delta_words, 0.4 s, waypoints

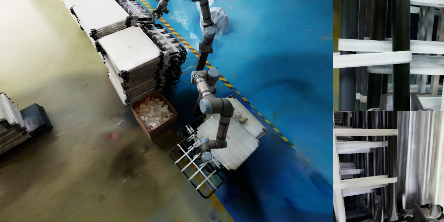R -114 1053 1644, -54 82 -20, -67 -56 -49, 39. L 404 1608 272, 14 98 12, 77 -18 62, 33. Camera 1934, 1 89 45, 100 -2 0

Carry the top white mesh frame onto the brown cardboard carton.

R right 1 away 1 tipaway 0 close 1 L right 2 down 2 away 1 tipaway 0 close 4
